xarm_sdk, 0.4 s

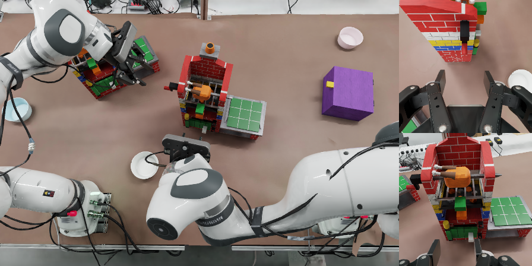R 166 56 321, 75 -15 -64, -20 -98 0, 48. L 385 220 347, -12 -56 -82, -97 22 0, 60. Camera -68 31 1063, 32 0 -95, 1 -100 0
right.set_servo_cartesian([165.8, 55.9, 320.9, -179.7, -50.1, -11.9])
right.set_gripper_position(470)
left.set_servo_cartesian([384.6, 220.2, 347.1, -179.8, -34.7, -103.0])
left.set_gripper_position(580)

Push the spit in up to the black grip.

finish()
